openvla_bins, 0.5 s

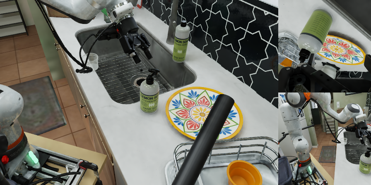R 21 -122 852, 46 89 1, 51 -28 81, 88. Camera 884, 0 -74 -67

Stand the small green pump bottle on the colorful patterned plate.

114 137 120 148 163 125 255
